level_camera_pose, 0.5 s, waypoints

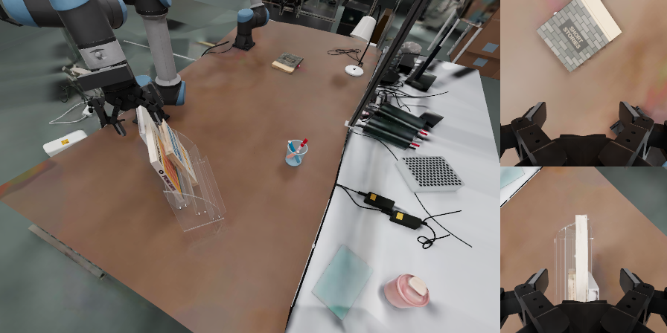R -251 415 434, 23 94 -23, -92 14 -36, 85. L 294 547 1755, -3 100 1, -93 -3 -36, 85. Camera 856, 5 79 61, 100 -7 0
R437604358523594477408514464085 L574637689497600501407497464085

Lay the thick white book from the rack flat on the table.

R442618354525593473408514464085
